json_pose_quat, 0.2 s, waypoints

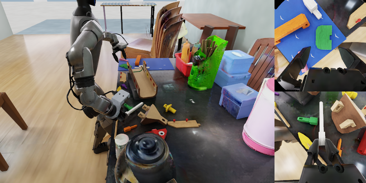R 48 -341 32, 61 33 -72, 45 -89 -2, 16. L 229 234 48, 24 -43 -87, -87 -49 1, 76. Camera -124 -886 519, 33 78 -54, 92 -39 0
{"right": {"position": [0.048, -0.341, 0.032], "rotation": [0.097, -0.903, -0.211, -0.362], "gripper": 0.016}, "left": {"position": [0.229, 0.234, 0.048], "rotation": [0.130, 0.836, -0.486, 0.217], "gripper": 0.076}}

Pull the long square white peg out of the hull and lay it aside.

{"right": {"position": [0.052, -0.347, 0.034], "rotation": [0.087, -0.903, -0.210, -0.365], "gripper": 0.000}, "left": {"rotation": [0.131, 0.837, -0.486, 0.216]}}
